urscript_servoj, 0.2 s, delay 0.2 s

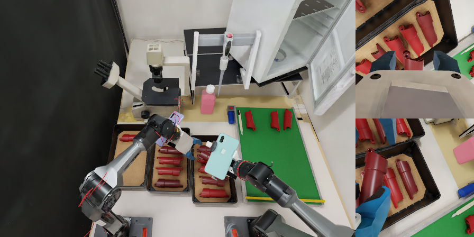R joints 41 54 -44 -9 46 115, 239 -124 146, 54 31 -78, 81 -46 37, 32. L joints -34 95 -86 -14 63 46, 284 -34 162, 19 -42 -89, 81 -44 38, 53. Camera -117 25 1007, 56 2 -83, 1 -100 -2
servoj([0.7184, 0.9496, -0.7710, -0.1489, 0.8017, 2.0062]) # right
rq_move(191) # right
servoj([-0.6002, 1.6660, -1.4961, -0.2437, 1.1069, 0.8082]) # left
rq_move(150) # left

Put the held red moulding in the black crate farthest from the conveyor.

servoj([0.7184, 0.9496, -0.7710, -0.1489, 0.8017, 2.0050]) # right
rq_move(203) # right
servoj([-0.6678, 1.7141, -1.4807, -0.2428, 1.0298, 0.7537]) # left
rq_move(149) # left
